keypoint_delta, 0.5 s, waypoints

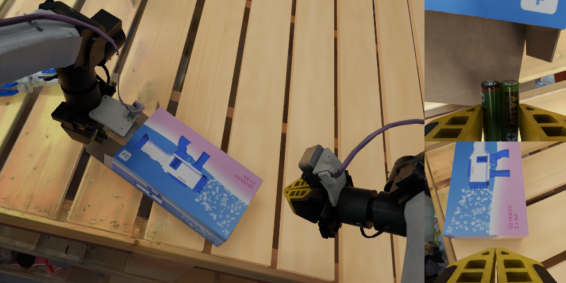R 282 537 203, -60 71 36, 53 1 85, 0. L -59 654 337, 18 97 -14, -41 -6 -91, 27. Camera 709, 23 86 45, 97 -26 0

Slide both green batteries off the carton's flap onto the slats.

R500500500 L434500459517504521499499518
